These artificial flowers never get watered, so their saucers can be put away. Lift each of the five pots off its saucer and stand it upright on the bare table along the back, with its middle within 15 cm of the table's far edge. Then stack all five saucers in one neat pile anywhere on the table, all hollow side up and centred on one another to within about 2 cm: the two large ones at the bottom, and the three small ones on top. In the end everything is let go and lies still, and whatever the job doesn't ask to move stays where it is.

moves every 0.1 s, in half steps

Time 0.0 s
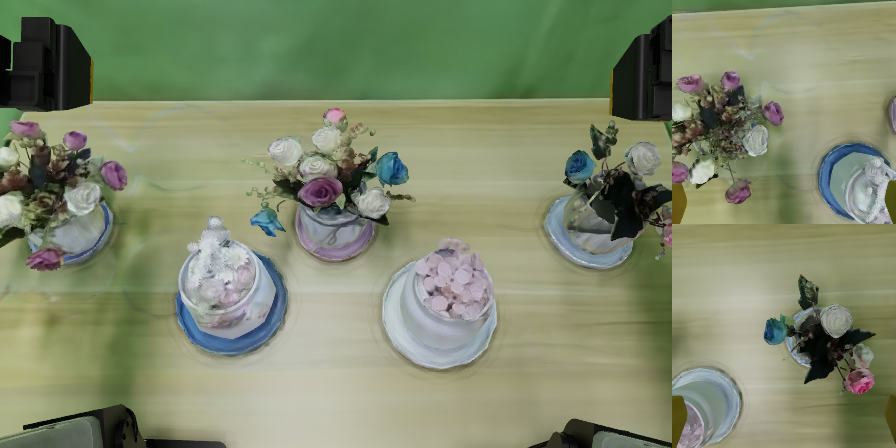C562 R572575319502589546600500496094 L435573322502588547600500497094

R503510502497512501500 L519508504498512499500
R509522505496524500500 L536516505497524501500
R517544510492548502500 L575534511493550500500
R526560515490570501500 L603544518492570502500
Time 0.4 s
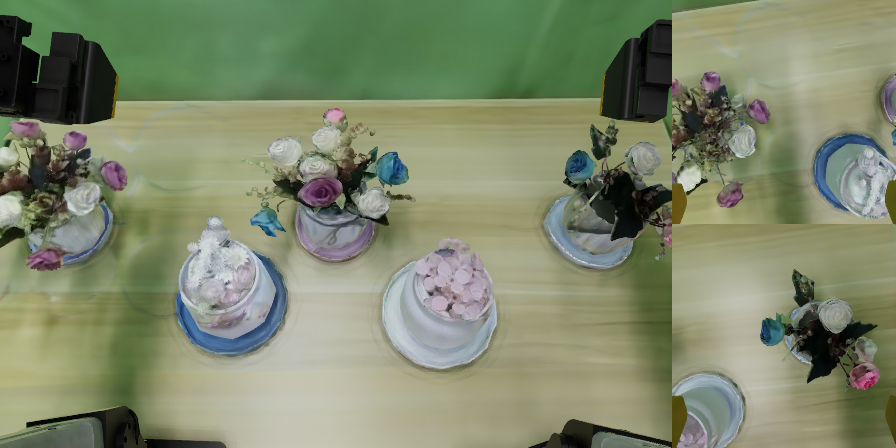C562 R572579320506590543599501484094 L441577322507590543599500483094

R533570515489586503500 L623552523492584502500
R539574513489596503500 L630556522492590502500
R541574512489602503500 L632556519494594503500
R542574515491604504500 L632556519494596503500
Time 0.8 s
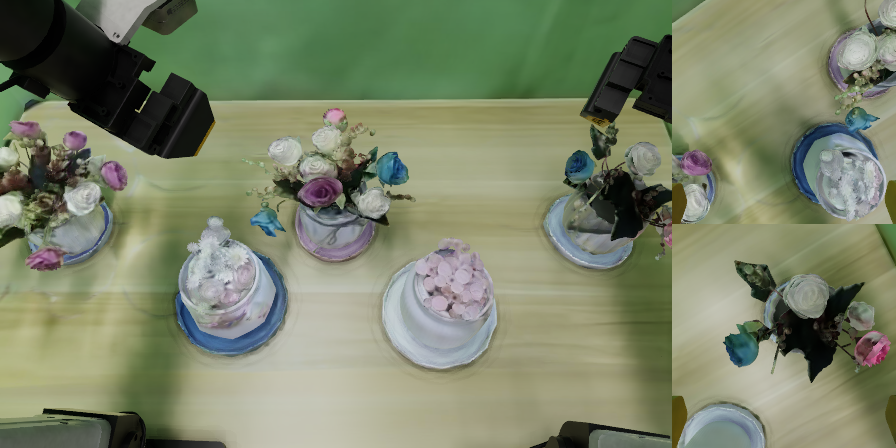C562 R576592322520594528583499444094 L461586326521593529581500442094

R539572516495602504500 L633556517495596504500
R538568515497600505500 L635554518495596504500
R531554511501584503500 L632546519501594503500
R527542509502570501500 L629536521503594502500
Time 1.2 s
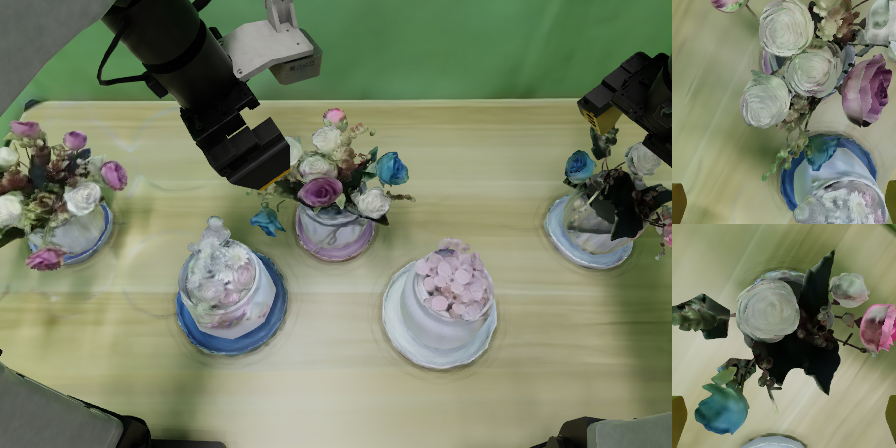C562 R580603324525596512551497414094 L481598328526596510545497411094

R520522505503546499500 L606522520507578500500
R517510503504528498500 L586514515506564497500
R513502501503516495500 L553500508506540494500
R513500501503510495500 L533490503506524494500
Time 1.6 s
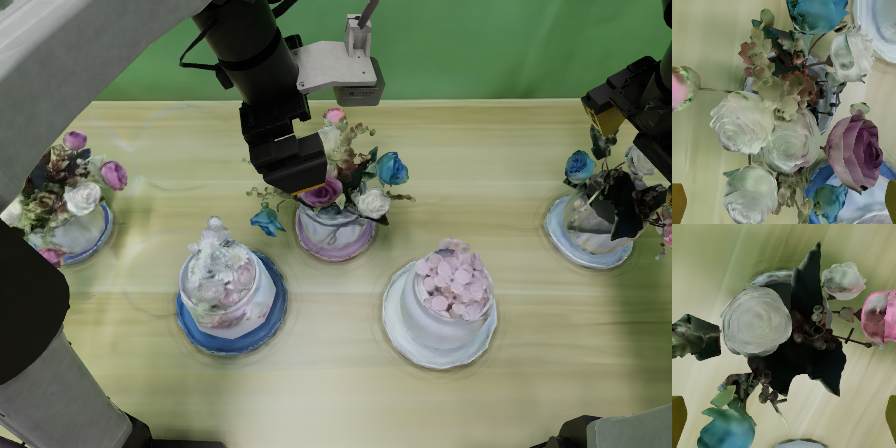C562 R581605324526596509539498408094 L492603330526597503518498402094

R513500501501508494500 L521484500504514493500
R512500500501506494500 L521484500504510493500
R511500502500504496500 L519486499502508492500
R507500500 L519488499502508492500
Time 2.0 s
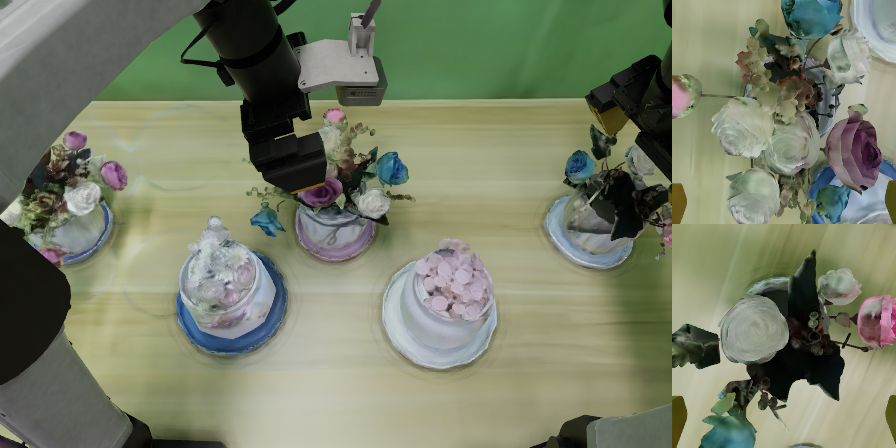C562 R582604325528596509537498407094 L492602330527596503515499401094

R504502500 L516490500501506494500
L512494500
L507498500
hold
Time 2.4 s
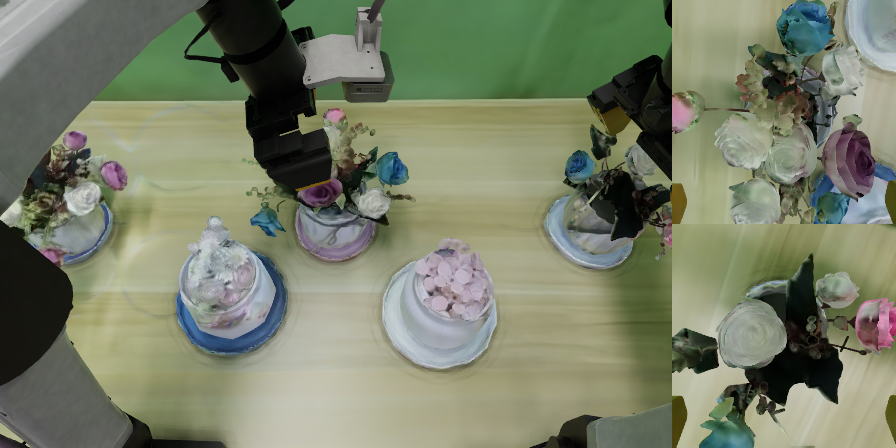C562 R582604325529595509536498407094 L494601330529596503513499401094

hold
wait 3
R505522499500496500500 L507522500
R512544500500494500500 L516544496
R516566496497492501500 L522574494
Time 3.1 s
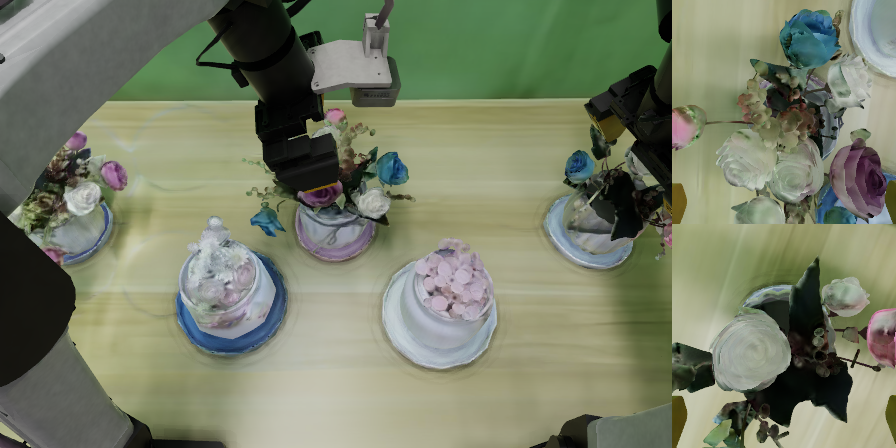C562 R584610326529595510536499407094 L497605331530595504511501401094

R518572497497492501500 L520590489
R514560496497492501500 L514578492496496502500
R508548498496492502500 L507564492495496504500
R501526498496492502500 L500542493495496504500
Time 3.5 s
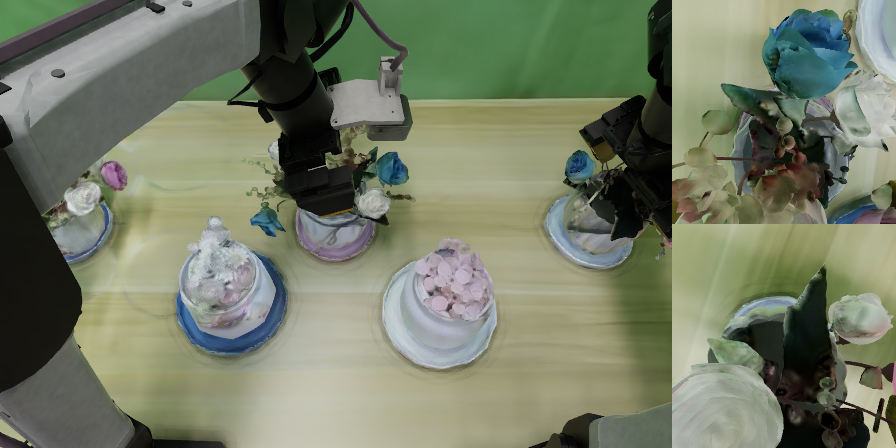C562 R588620326530595510537498407094 L501615330531595503510500400094

R497514498496494502500 L494526494495496504500
R494504499498494503500 L493518496498494503500
R496502500500494504500 L493516496498494503500
R496502500 L493516496498496503500
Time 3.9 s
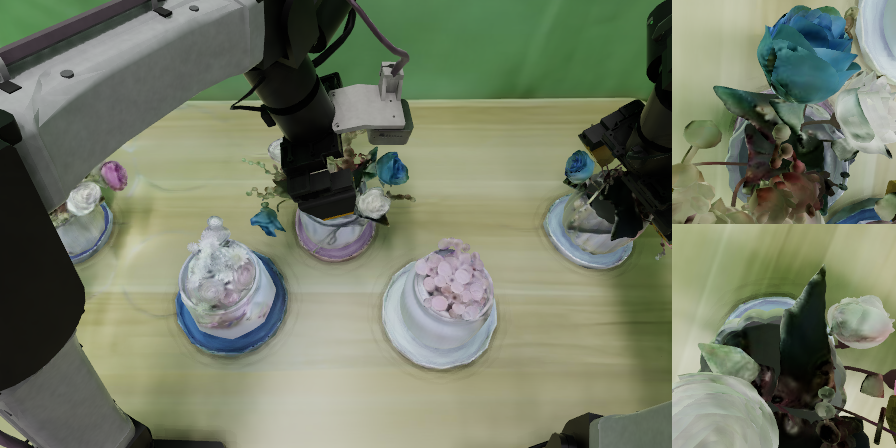C562 R588621325529595509538497407094 L501616330530595503510500401094

R493502500 L493514496
R493502500501496503460 L494510499498496503460
R493500500501498503460 L496506500499496502460
R497488510504498500460 L500492507503498499460
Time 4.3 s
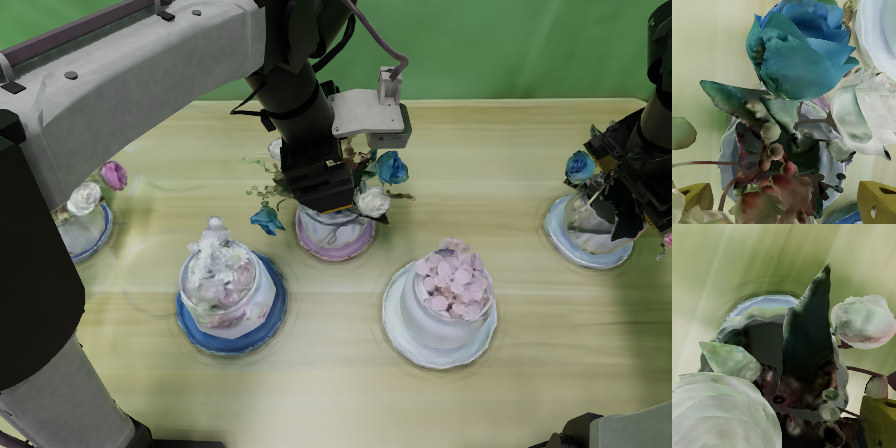C562 R588621325529595510539498408069 L500617329530595502511499401068

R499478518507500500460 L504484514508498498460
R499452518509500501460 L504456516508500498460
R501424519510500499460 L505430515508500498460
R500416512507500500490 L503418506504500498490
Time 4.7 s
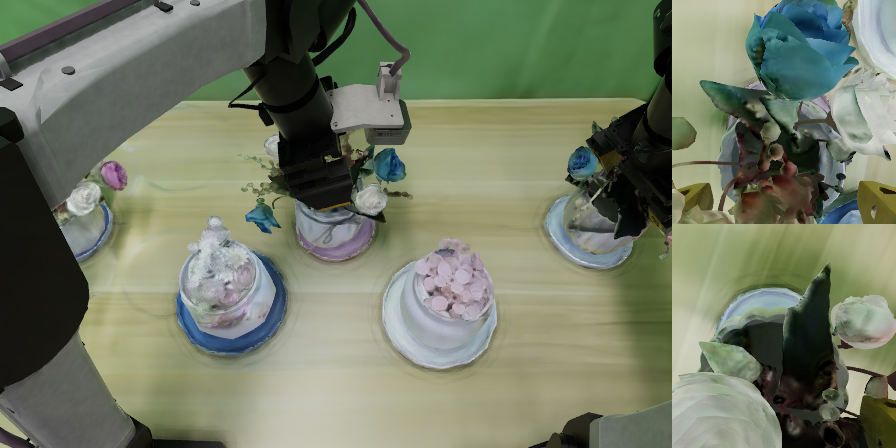C562 R587617325527596508539497408069 L499614329527596501512498401068

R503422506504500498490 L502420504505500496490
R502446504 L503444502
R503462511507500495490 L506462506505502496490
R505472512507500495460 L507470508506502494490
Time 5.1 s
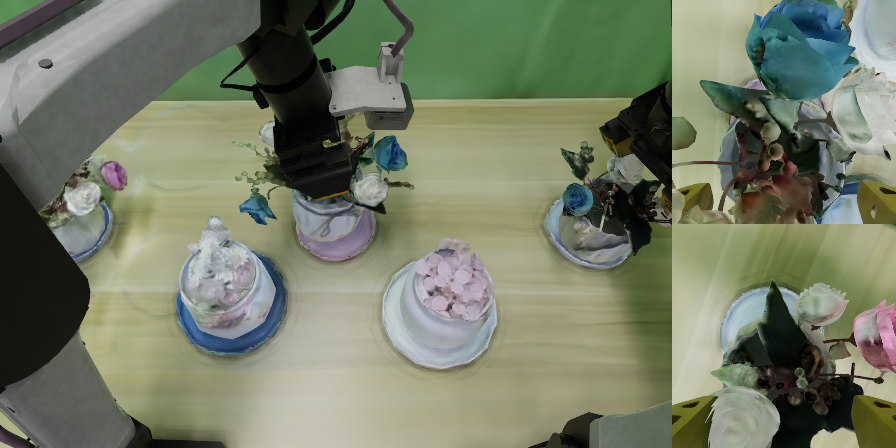C562 R587612324526596507540496408061 L499609328527596500512497401068

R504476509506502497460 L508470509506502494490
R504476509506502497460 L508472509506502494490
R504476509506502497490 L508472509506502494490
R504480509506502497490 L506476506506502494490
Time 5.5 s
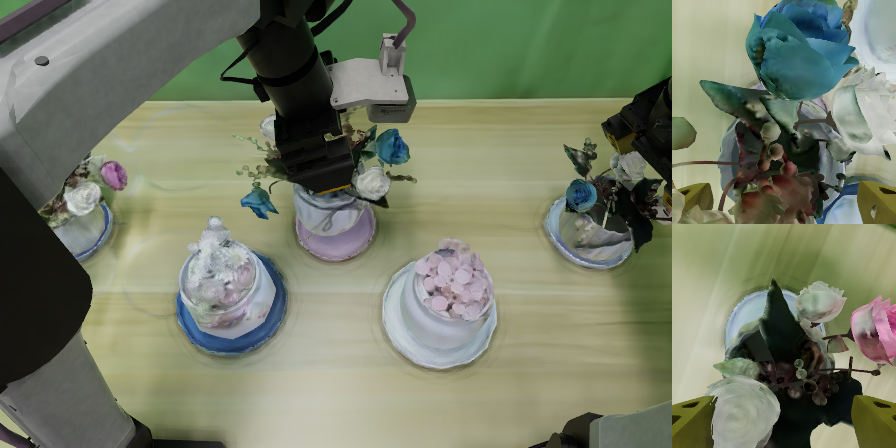C562 R587610325526596508540497408061 L500607330528596502512498401068

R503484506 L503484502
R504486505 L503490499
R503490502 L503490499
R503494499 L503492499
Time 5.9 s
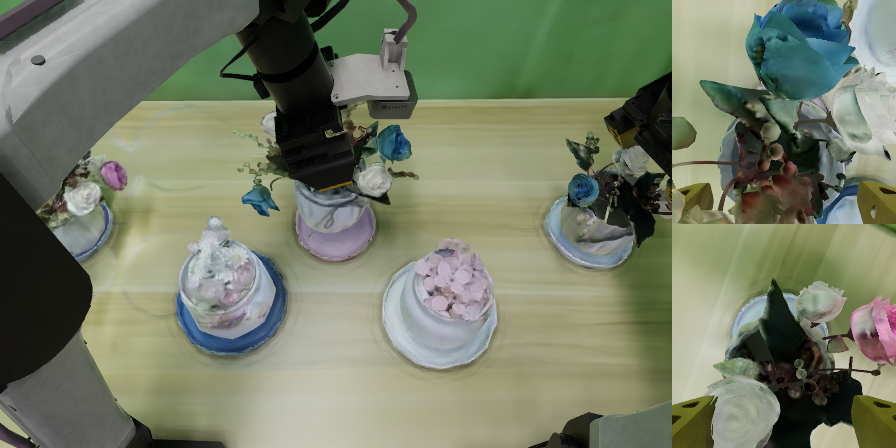C562 R587609326527596510540498408061 L500606330528596502512499401068

R503496499 L500494500
R503496499 L500494500
R503496499 L498496499
R503496499 L497496501
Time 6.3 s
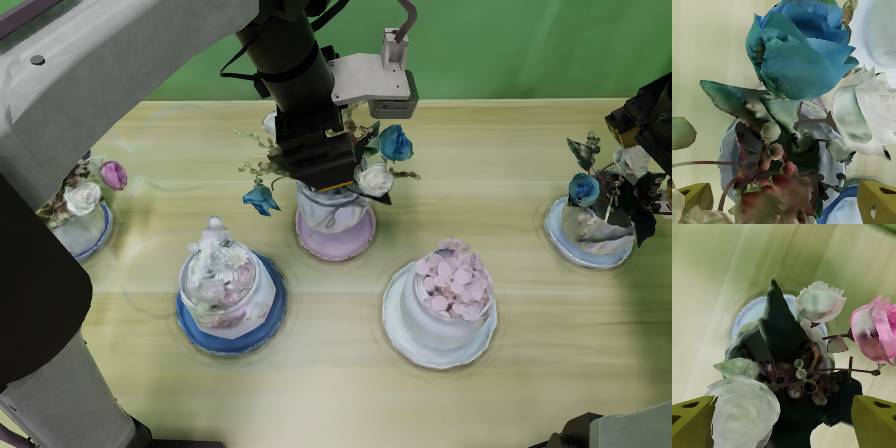C562 R587609326527596510539498408061 L500606330529596502511499401068

L497496501
L497496501
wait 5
R492500518500488500490 L490498517500488500490
R482502538500478500490 L481500537500476500490
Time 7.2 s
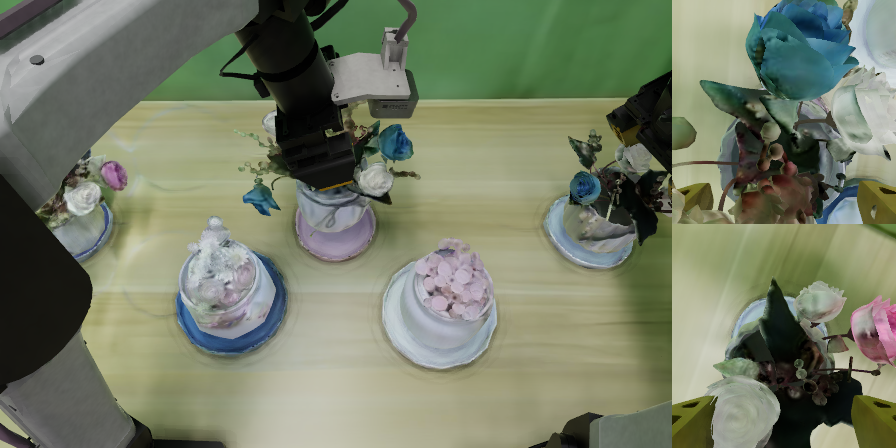C562 R587608327528595511540499408061 L500606330529596503512499401068

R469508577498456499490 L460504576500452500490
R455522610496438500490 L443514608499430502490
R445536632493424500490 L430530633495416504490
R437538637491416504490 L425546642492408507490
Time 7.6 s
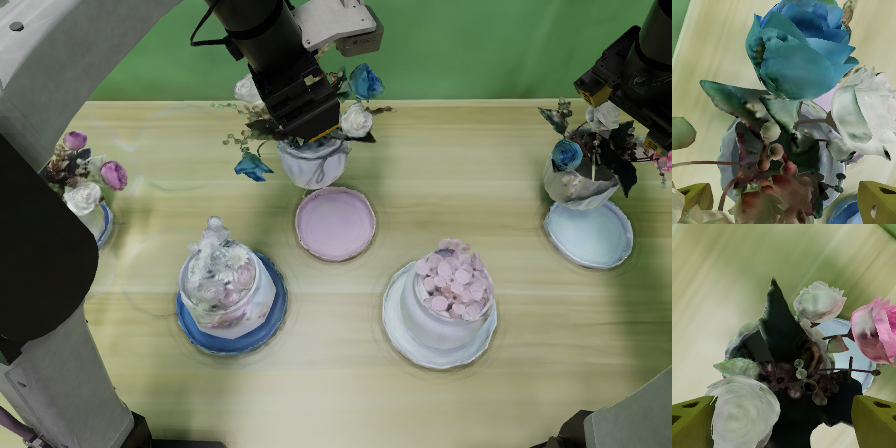C562 R582607344526595520563499423056 L492603346529594515543501410068

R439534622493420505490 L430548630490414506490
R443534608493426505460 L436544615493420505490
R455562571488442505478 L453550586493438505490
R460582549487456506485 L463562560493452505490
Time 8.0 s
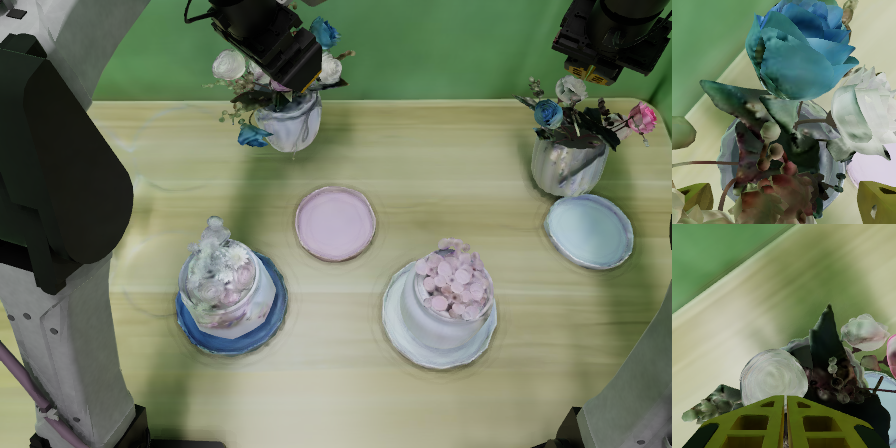C562 R576607361520594529584499446000 L484606363523595523571500430068

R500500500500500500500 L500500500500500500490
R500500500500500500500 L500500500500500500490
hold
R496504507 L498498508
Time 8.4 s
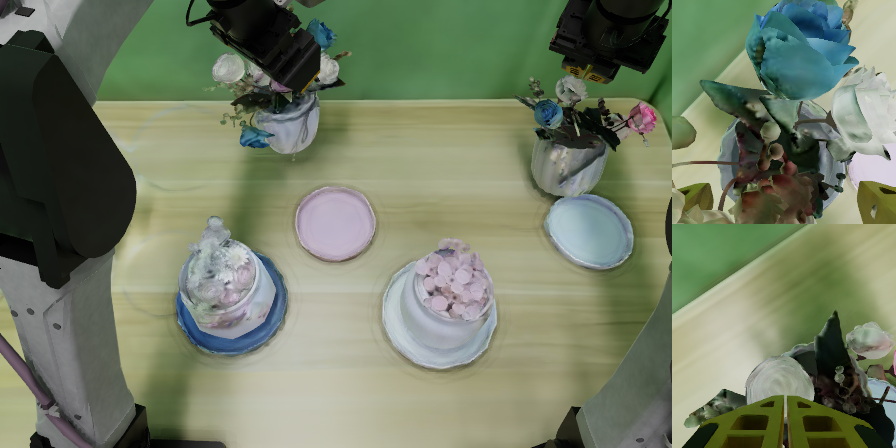C562 R576607361521594529585498447000 L483607363522595521573498431068

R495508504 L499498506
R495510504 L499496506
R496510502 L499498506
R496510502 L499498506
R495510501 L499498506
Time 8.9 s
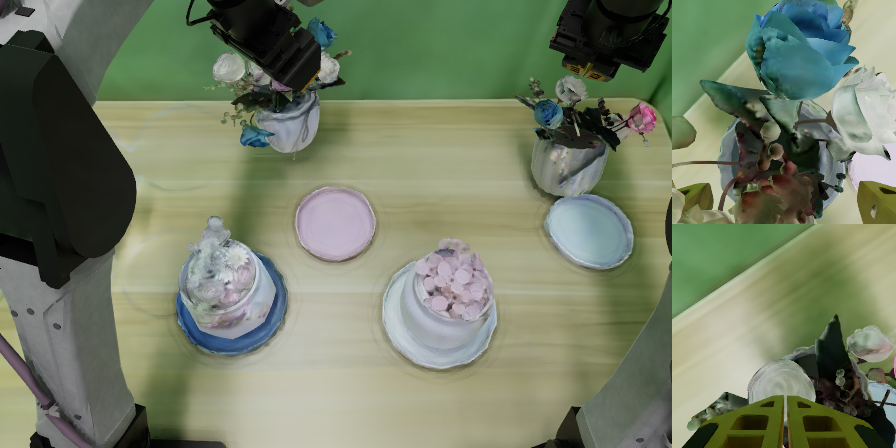C562 R576607362521593530585498447000 L483607363523595522573499431068

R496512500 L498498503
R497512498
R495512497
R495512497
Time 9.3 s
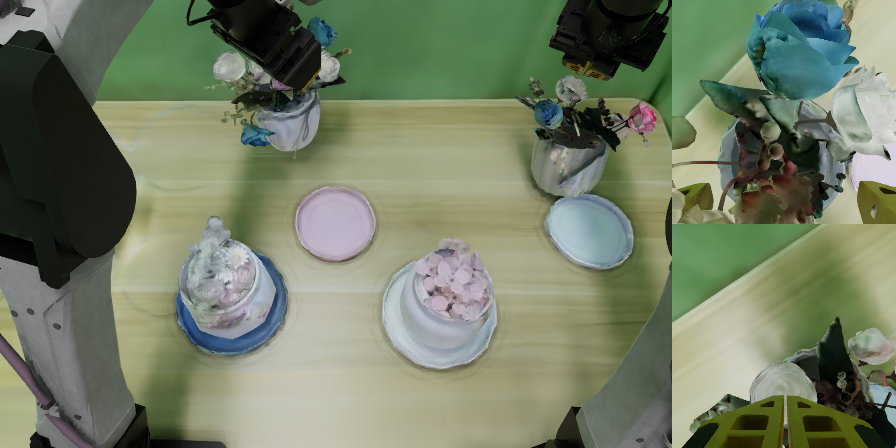C562 R576607362521593530585499447000 L483607363523595522573499431068

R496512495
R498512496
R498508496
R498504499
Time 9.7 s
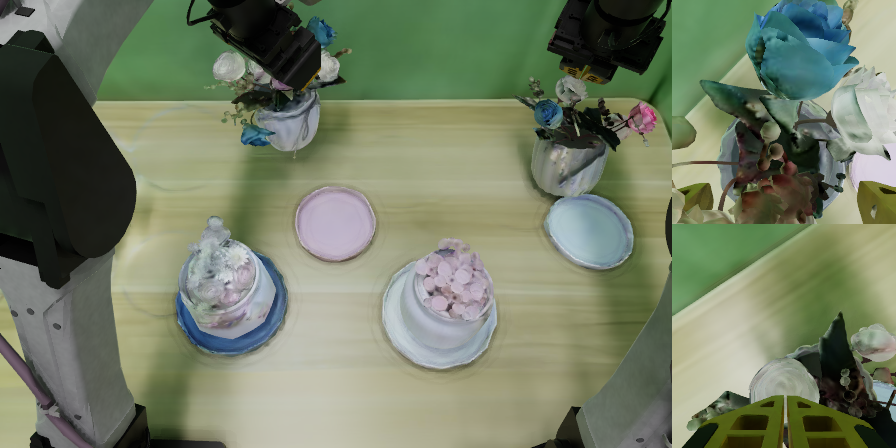C562 R576608361520594530585499448000 L483607364523595523573499432068

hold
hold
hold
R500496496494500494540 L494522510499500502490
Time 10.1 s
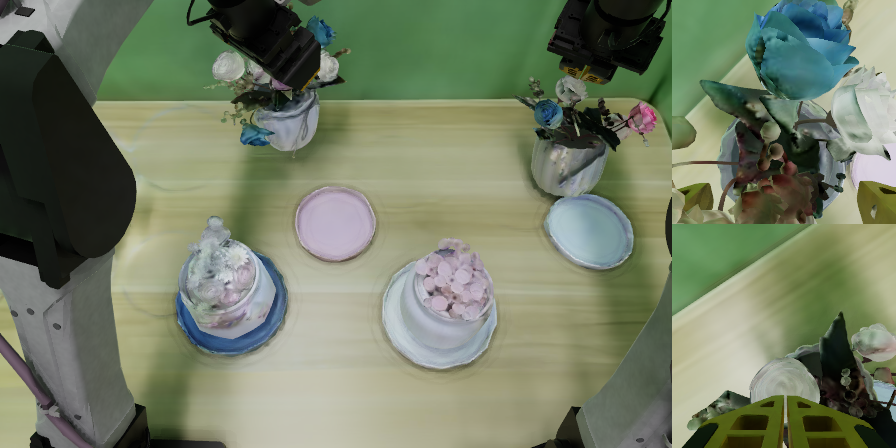C562 R576608361519594529585499448008 L483607364522595523573500432068

R499490490485500489540 L485542522500500504490
R499486486479500481540 L484558521497500505490
R504486498480498475540 L480576511489500507490
R506494497479500472540 L483584502486500508490
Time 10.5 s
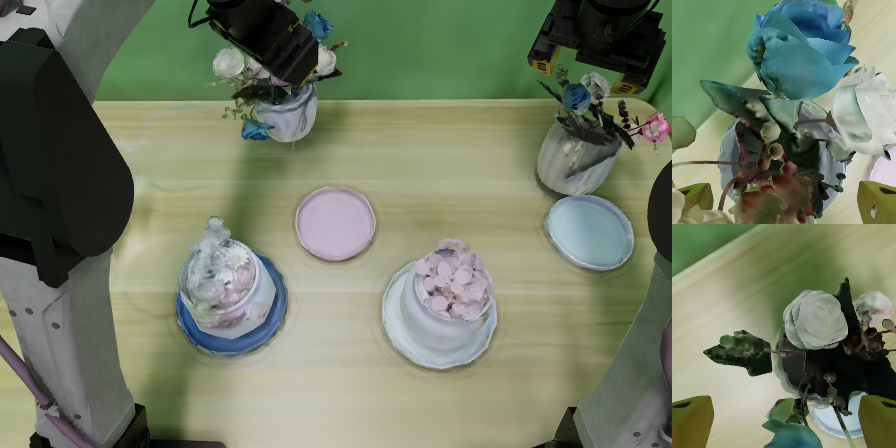C562 R574606357524595518586487451076 L482608368522593528574503433068

R512496495479500469525 L488586500487502506490
R513496501488502477510 L491580495485502505490
R514496508497504482500 L491564492485504505490
R514496508500504488500 L491552495488504505490
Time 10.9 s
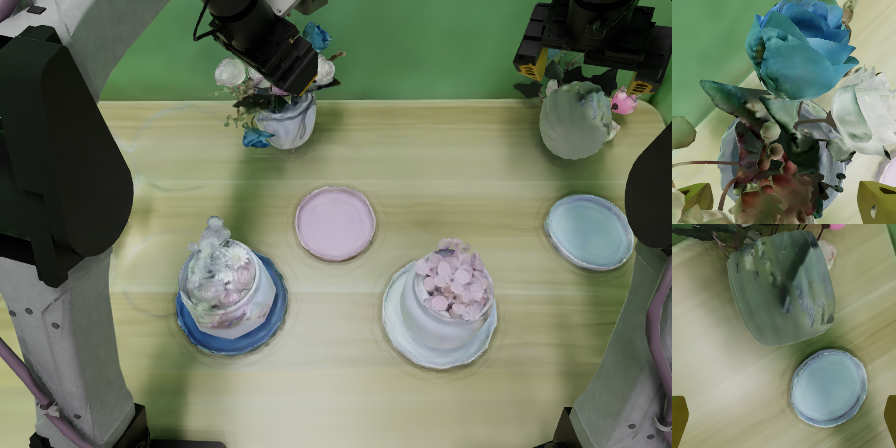C562 R574606356532594512585477453093 L482612368521594527574503433068

R511496509499504490500 L492550498488502505490
R508498507500504493500 L493550496488502505490
R507500508500504493500 L493550496488502505490
R504502505500504496500 L493546496488502505527
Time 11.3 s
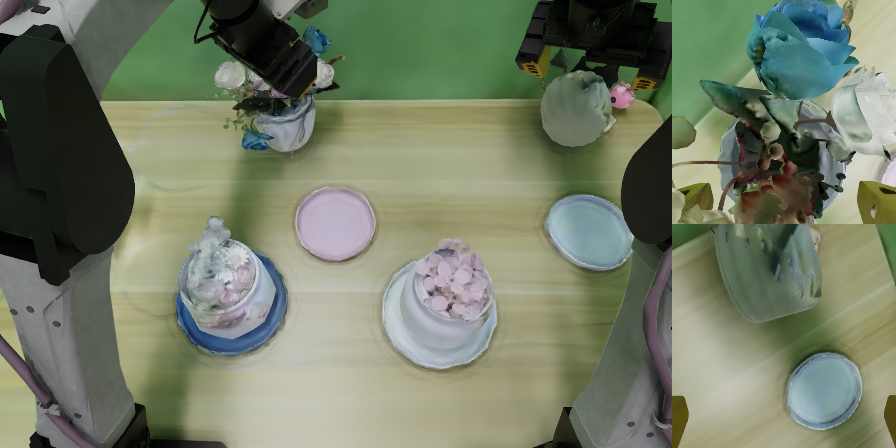C562 R575606357534593511584475453093 L482615368521594525574502432070

R502502504 L495534497491502504527
L497516498495502501522
L499510497
L497478501501500498500
